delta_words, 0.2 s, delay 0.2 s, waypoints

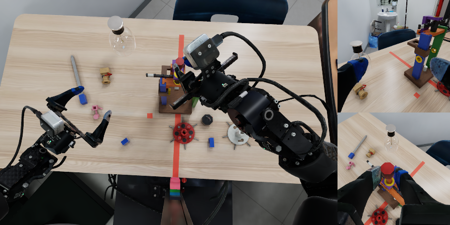R 26 436 206, -55 51 66, 77 0 64, 18. L -186 530 149, 65 -1 76, 76 1 -65, 92. Camera 762, 0 98 22, 100 0 0

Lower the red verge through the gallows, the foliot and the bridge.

R down 12 tipaway 0 close 18 L right 0 tipaway 0 open 1
